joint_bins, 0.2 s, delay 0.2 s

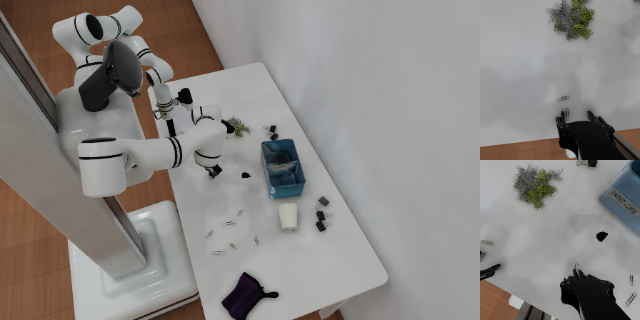R joints 79 115 -154 -61 72 67 51, 264 -3 35, 0 -1 -100, 53 -85 1, 8. L joints -26 -77 156 107 -45 -60 -66, 168 235 15, -1 -6 -100, -7 -100 6, 62. Camera 129 -678 1088, 20 54 -82, 94 -34 0

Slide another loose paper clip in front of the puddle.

132 124 126 124 134 128 131 0 128 128 128 128 128 128 128 255
